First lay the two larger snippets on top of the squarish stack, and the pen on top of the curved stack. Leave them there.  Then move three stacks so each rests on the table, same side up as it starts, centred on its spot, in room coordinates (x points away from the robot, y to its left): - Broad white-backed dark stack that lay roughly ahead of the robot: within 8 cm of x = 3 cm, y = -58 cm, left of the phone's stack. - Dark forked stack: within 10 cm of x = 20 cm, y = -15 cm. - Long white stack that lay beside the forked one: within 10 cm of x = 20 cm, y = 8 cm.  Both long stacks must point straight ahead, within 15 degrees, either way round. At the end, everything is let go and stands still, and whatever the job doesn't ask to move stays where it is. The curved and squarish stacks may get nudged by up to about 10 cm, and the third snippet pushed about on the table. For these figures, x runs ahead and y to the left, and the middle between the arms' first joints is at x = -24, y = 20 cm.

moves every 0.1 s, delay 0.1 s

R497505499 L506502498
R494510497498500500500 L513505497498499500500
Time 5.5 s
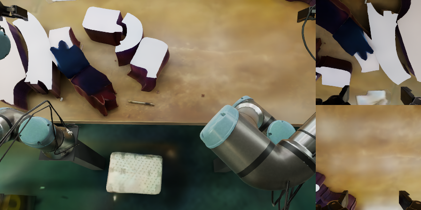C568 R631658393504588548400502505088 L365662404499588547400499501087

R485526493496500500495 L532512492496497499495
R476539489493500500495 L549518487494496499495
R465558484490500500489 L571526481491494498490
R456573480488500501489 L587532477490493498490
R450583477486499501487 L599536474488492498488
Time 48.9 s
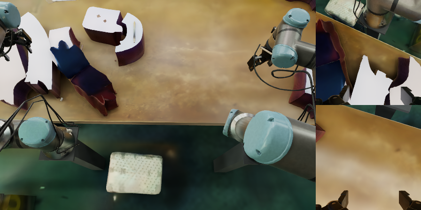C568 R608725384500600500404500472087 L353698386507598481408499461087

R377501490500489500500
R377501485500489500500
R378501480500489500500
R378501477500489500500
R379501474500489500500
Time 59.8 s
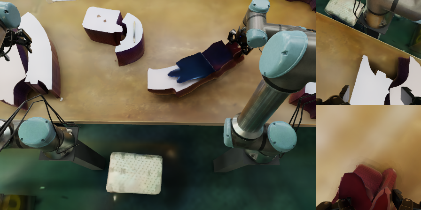C568 R602752430500600500568500426069 L353698386507598481408499461087

R529500580500469500490
R519500576500468500490 L502507498
R512500572500467500490 L504513497
R504500565500466500490 L508526493
R497500560500466500490 L511537490
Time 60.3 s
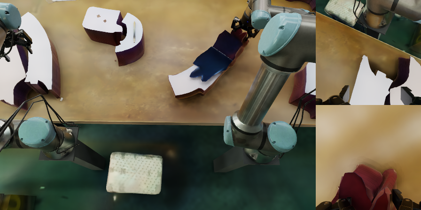C568 R609752451499600500586500449069 L354700385507598481408499461087

R488500551500465500490 L514545488
R482500544500465500490 L516551486
R476500535500464500490 L516553486
R472500528501464500490 L517555485
R470501521501466500490 L517555485
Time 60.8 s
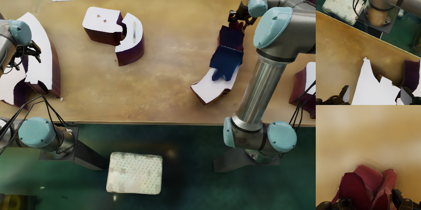C568 R606752465499600500599501483069 L357713382507598481408499461087

R469502516501468500490 L517556485
R472502511500472500490 L517555485
R474503508500476500490 L516553485
R480503505500482500490 L514544487
R484504503500487500490 L511535490
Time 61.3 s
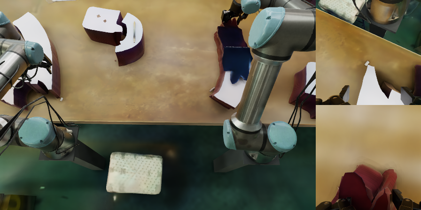C568 R598752470500600500599500515069 L362729377507598481408499461087

R489504502500491500490 L507523493
R493504501499495500490 L504514496
R496504500499497500490 L502508498
R497503499 L501504499
R498503499 L501502499
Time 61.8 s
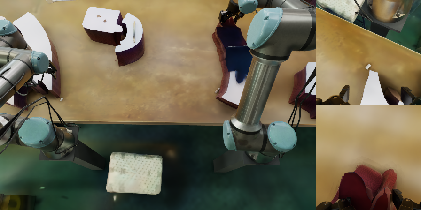C568 R595752471500600501597500523069 L364736375507598481408499461087

R498503499
R499502499
R499502499
R499502499
R499502499
R499502499
R499502499
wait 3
R499501499500500500519 L500504500
R499501499500500500519 L501509499
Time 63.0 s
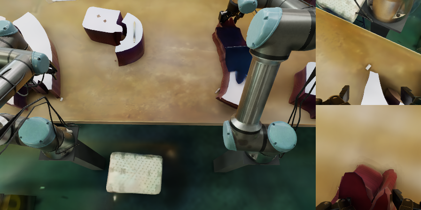C568 R595752471500600500597500524069 L364737375507598481408499461087

R499501499500500500519 L502519497
R499501499500500500519 L502529495
R500494500500500500514 L503532494
R500486501 L503532494
R500465501 L502526495
